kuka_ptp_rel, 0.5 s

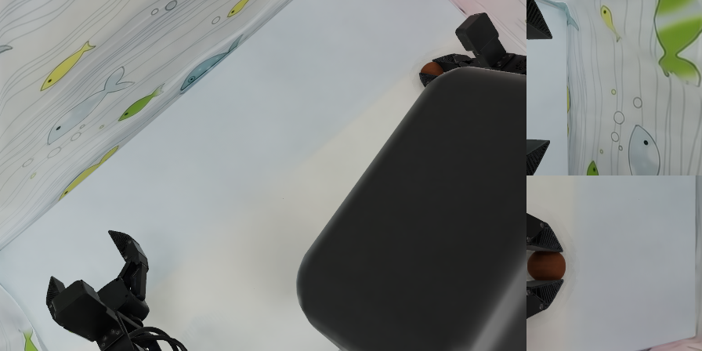R joints 43 -28 -1 -87 -32 7 1, 147 -416 27, 53 -5 -85, -10 -100 0, 31. L joints 30 11 0 -113 6 21 -5, 373 229 176, 80 -14 -58, -16 -99 1, 103. Camera 147 65 1111, 10 -11 -99, -75 -66 0

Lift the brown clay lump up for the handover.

R: PTP_REL {A1 6.85, A2 -0.94, A3 -2.30, A4 -7.39, A5 -1.22, A6 0.46, A7 -1.78}
R: GRIP(77.8)
